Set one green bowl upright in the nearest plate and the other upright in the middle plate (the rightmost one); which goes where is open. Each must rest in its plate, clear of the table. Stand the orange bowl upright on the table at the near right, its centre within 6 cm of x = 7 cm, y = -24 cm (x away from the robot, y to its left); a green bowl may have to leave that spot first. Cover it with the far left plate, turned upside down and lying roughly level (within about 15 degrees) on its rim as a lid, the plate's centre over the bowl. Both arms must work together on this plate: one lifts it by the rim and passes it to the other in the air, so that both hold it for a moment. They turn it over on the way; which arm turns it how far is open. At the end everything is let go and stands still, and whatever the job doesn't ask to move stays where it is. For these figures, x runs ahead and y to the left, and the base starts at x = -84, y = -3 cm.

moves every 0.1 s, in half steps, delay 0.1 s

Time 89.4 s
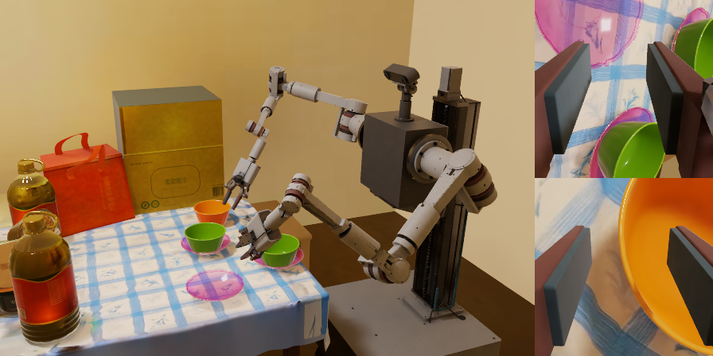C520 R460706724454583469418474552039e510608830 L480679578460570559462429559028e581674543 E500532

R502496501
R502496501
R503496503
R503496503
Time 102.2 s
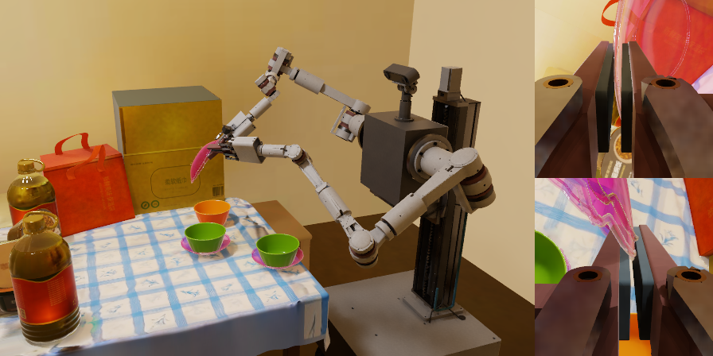C520 R445645698426566484451465580003e507583798 L450627665416512553532589532003e563665563 E500532

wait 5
L500500500500500500529
L500500500500500500529
L500500500503500499523
L500500500503500499505
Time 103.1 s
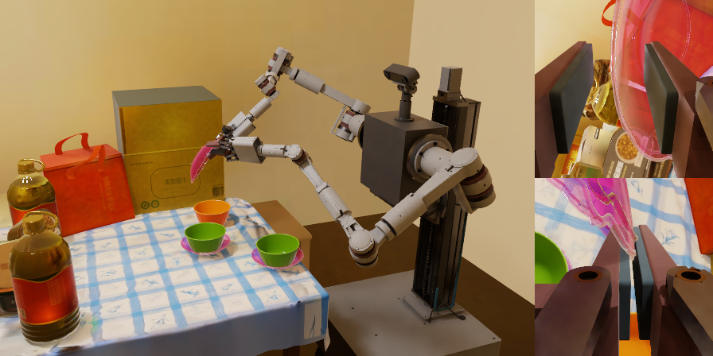C520 R445645698426566484452465580003e507583798 L450627665416512553532589532031e563665562 E500532

hold
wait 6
L517496487e508502484
L558490461e527508452
L588488441e543512430
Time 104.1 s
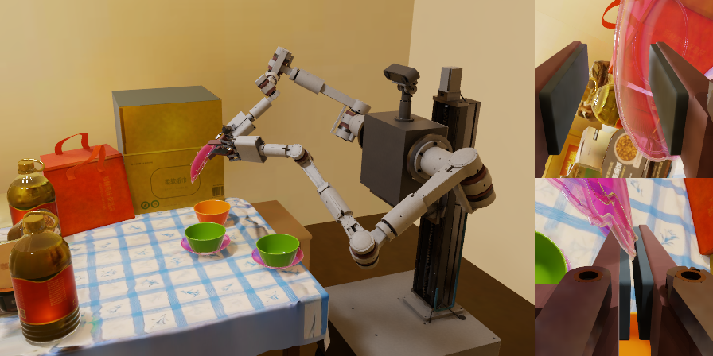C520 R445645698426566484452465580003e507583798 L456626662416511553532589532031e565665559 E500532

L574492451e536510443
L533498477e518504472
L506500494
hold
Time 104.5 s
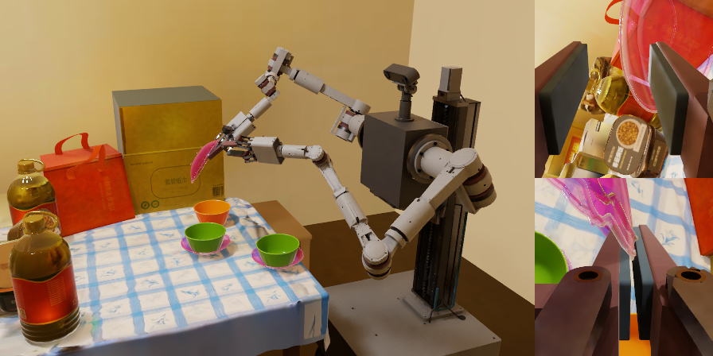C520 R445645698426566484451465580003e507584798 L465625655416511553532589533031e570667551 E500532

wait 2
R497514509504504499498e496502494
R488554536513512500498e488514481
R480602571523524501498e477530469
R476638606532532505498e467548455
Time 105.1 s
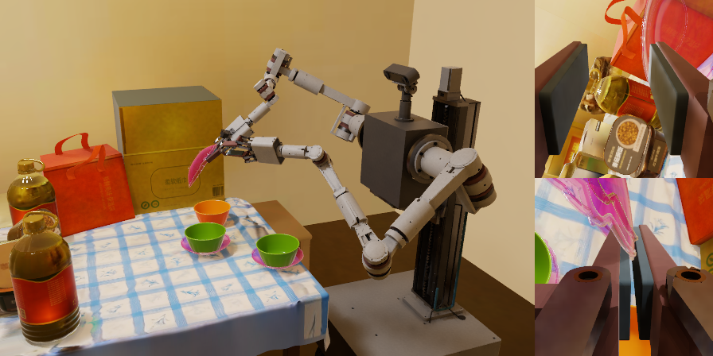C520 R442656707425566498461458582003e504588794 L465625656416511553532589533031e570667551 E500532

R482650627538534511498e462562445
R492642639544534519498e460576438
R506622637545530528498e461588429
R518598620542522538498e466596427
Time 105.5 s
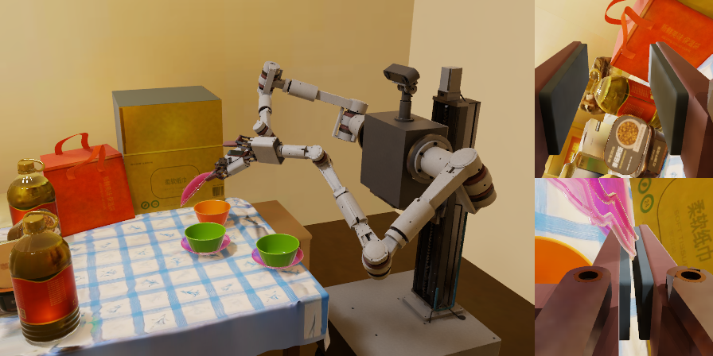C520 R439683736420548536490430571003e497602782 L465625656416511553532589533031e570667551 E500532

R527570594536512544498e473602430
R535548565529502546498e480602434
R542532538521492543498e489596439
R545520516514486541498e497588448
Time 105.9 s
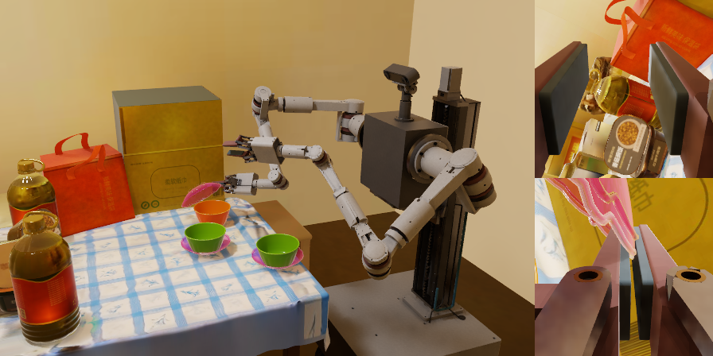C520 R446693752412509546520419555003e492621769 L465625656416511553532589533031e570667551 E500532

R544514502507484534498e500576456
R537510496504484525498e503556467
R523506495502490513498e502532482
R510504497e500512494
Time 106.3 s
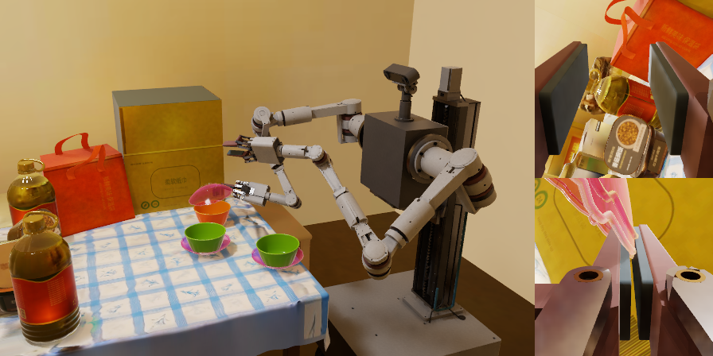C520 R453695752408490537530422555003e492633762 L465625656416511553532589533031e570667551 E500532

hold
hold
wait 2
R498512499
R499524497
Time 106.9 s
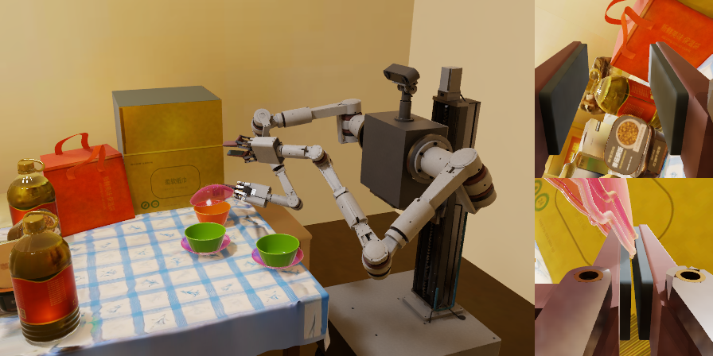C520 R453696752408490537531422555003e492636761 L465625656416511553532589533031e570667551 E500532

R499528497
R497530497
R497530497
R499524497
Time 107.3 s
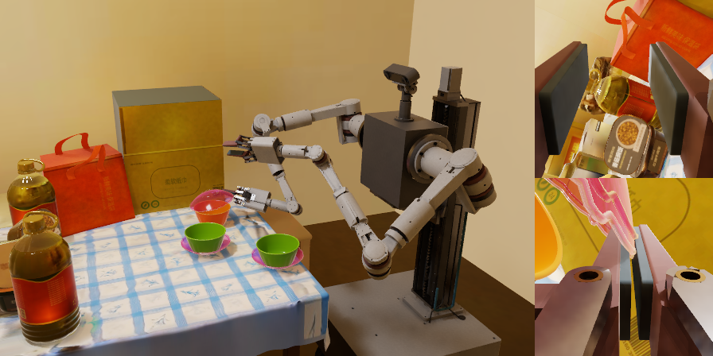C520 R453702751408490537530422555003e493640760 L465625656416511553532589533031e570667551 E500532

R498518499
R498516499
R504510501
R509504505
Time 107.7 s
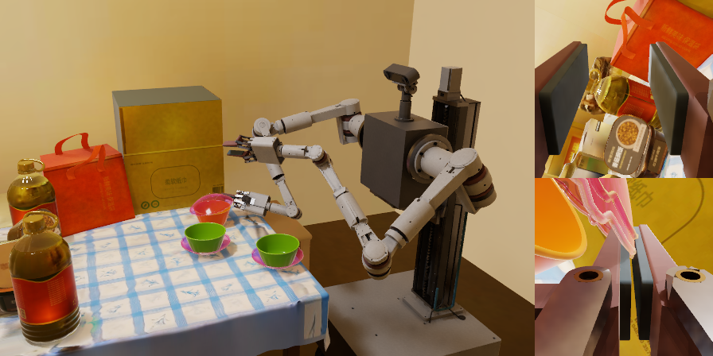C520 R453705751408490537530422555003e493643759 L465625656416511553532589533031e570667551 E500532

R510502508
R510502508
R505502504500498500514
R501500503500498500509
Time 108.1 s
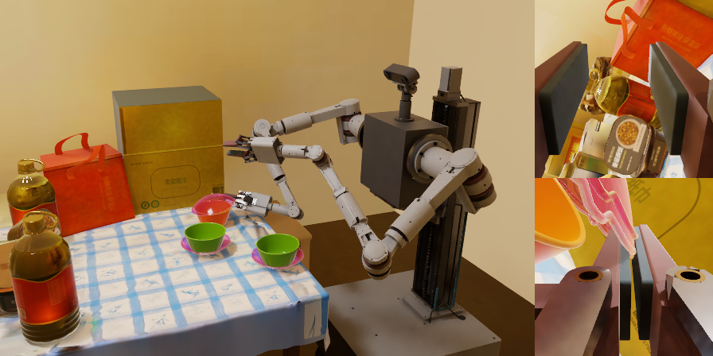C520 R454705752407490537530423555004e493644759 L465625656416511553532589533031e570667551 E500532

R499500502502500501507
hold
hold
hold
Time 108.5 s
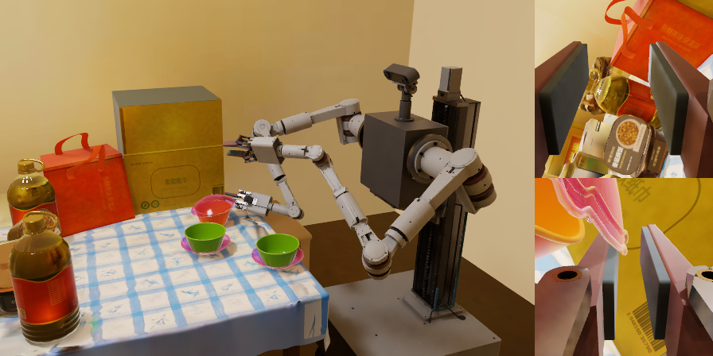C520 R454705752407490536530422555012e493644760 L465625656416511553532589533031e570667551 E500532

R504510506493500489500
R509520511488500481500
R507516515489502483500
R507518511492500487500
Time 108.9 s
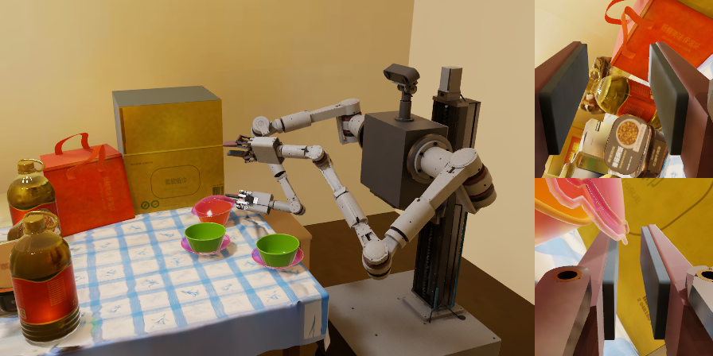C520 R456709754407501537523423560012e492642764 L465625655416511553532589533031e570667551 E500532

R508524509491500489500
R508526509491500489500
R508526507493500489500
R508526507493500489500
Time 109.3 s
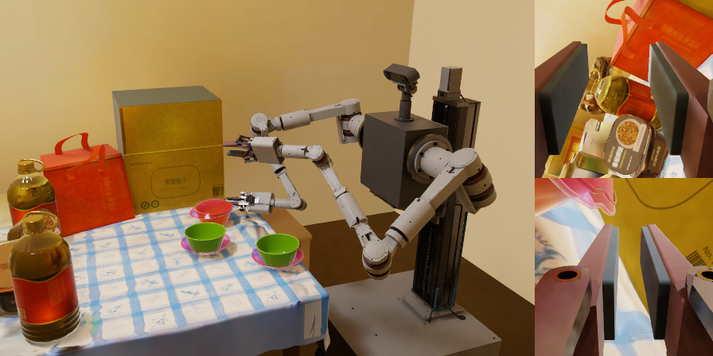C520 R457714755407511536516425564012e492641768 L465625655416511553532589533031e570667551 E500532

R504518506494502492500
R513502506
R521492505
R526490505
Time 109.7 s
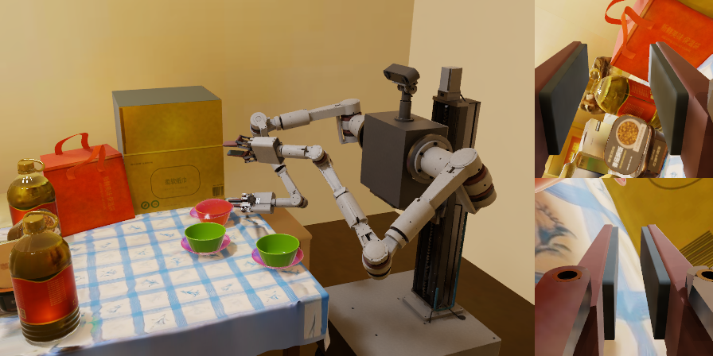C520 R461715757408515536514426566012e491641770 L465625655416511553532589533031e570667551 E500532

R520492503
R513486500502498501519
R511478499501500503519
R510474497501500503513
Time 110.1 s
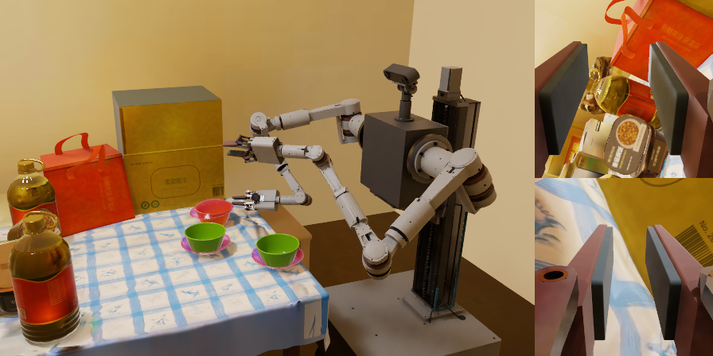C520 R464712757408514536515426566028e491640770 L465625655416511553532589533031e570667551 E500532

R510472497
R507476498
R507476498501500503500
R509474499
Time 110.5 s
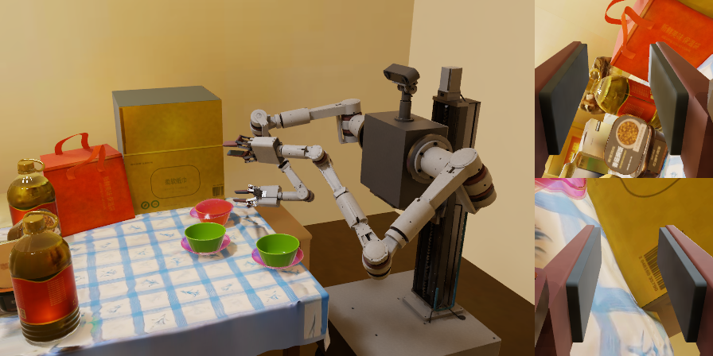C520 R465706757408513536516426565029e491637769 L465625655416511553532589533031e570667551 E500532

R510474497
R510474497501500503500e501480484
R508476496e502482482
R503486497
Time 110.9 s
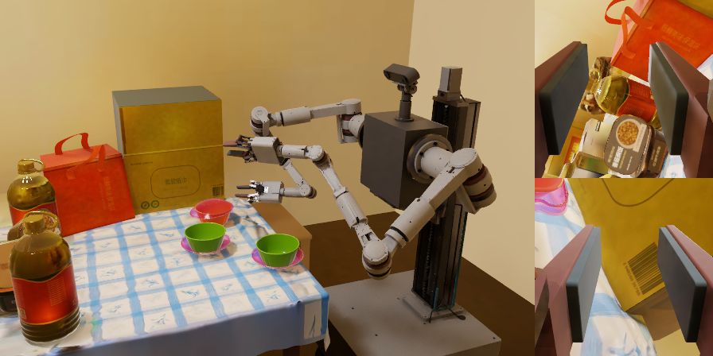C520 R467701756408512537516426565029e491635767 L465625655416511553532589533031e570667551 E500532

hold
hold
hold
hold
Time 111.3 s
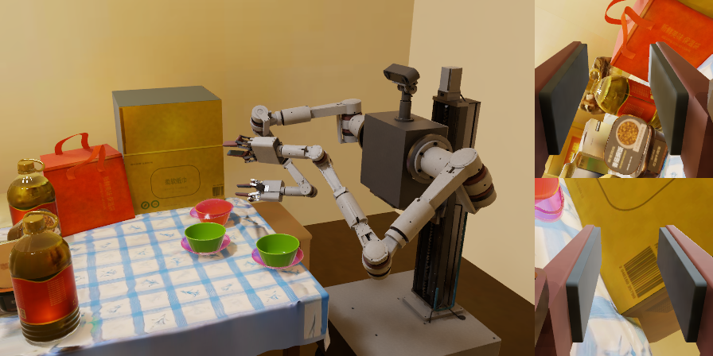C520 R467701756408512536516426565029e491634767 L465625655416511553532589533031e570667551 E500532

hold
hold
hold
hold
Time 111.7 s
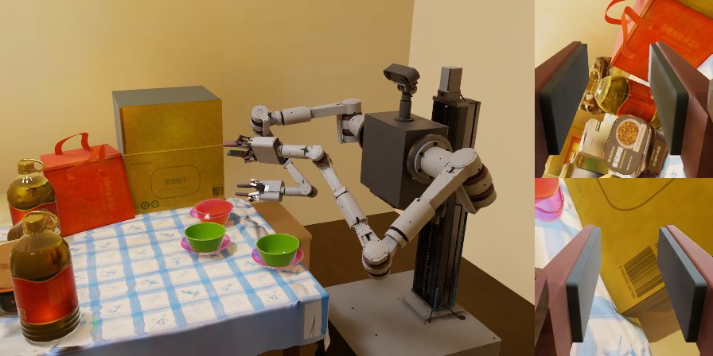C520 R467701756408512536516426565029e491634767 L465625655416511553532589533031e570667551 E500532

hold
hold
hold
hold
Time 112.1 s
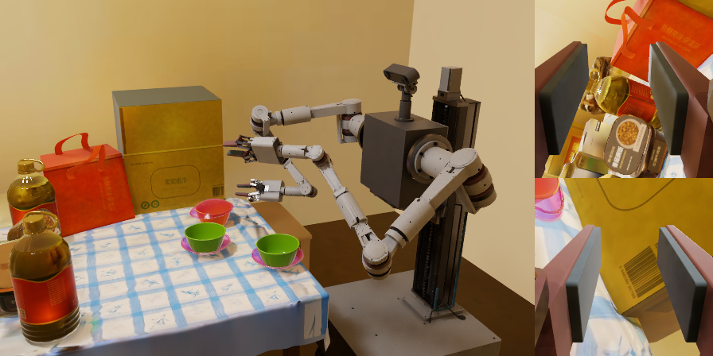C520 R467701756408512536516426565029e491634767 L465625655416511553532589533031e570667551 E500532

hold
hold
hold
hold
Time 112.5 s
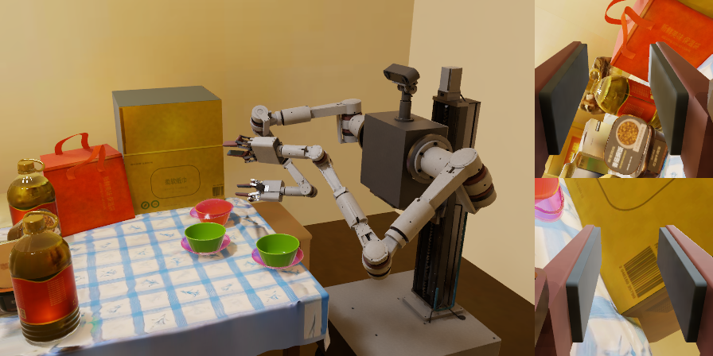C520 R467701756408512536516426565029e491634767 L465625655416511553532589533031e570667551 E500532

done
